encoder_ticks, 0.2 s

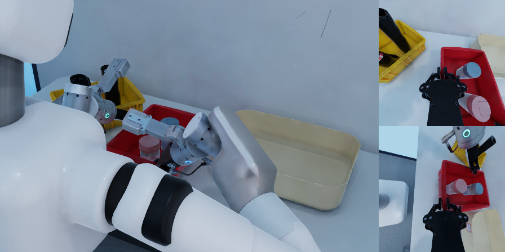R joints 35 42 -48 -118 -3 37 51, 384 -5 111, 29 65 -70, 92 2 40, 16. L joints -17 17 25 -111 -62 49 54, 531 142 114, 81 -6 -59, 2 -99 14, 12. Camera -394 -482 831, 74 38 -56, 45 -89 0
2441,2521,1505,704,2014,2467,2630,16,1850,2236,2333,782,1338,2602,2663,12

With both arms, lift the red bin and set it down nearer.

2414,2527,1498,707,2004,2442,2606,0,1870,2253,2347,789,1363,2566,2632,0
